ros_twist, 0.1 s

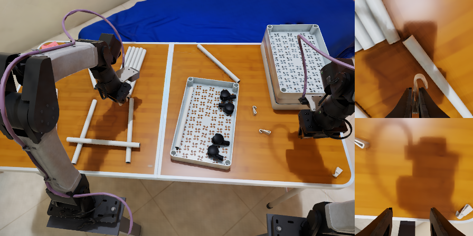R 252 -309 103, 0 2 -100, 10 -99 -2, 36. L 350 277 67, 7 -5 -100, -46 -89 2, 6. Camera -78 0 731, 49 10 -87, 11 -99 -5

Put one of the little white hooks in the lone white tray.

right_twist: {linear: {x: -0.042, y: -0.073, z: 0.003}, angular: {x: 0.01, y: 0.03, z: -0.48}}
right_gripper: {position: 0.035}
left_twist: {linear: {x: -0.012, y: -0.145, z: 0.000}, angular: {x: 0.00, y: 0.00, z: -0.44}}
left_gripper: {position: 0.000}
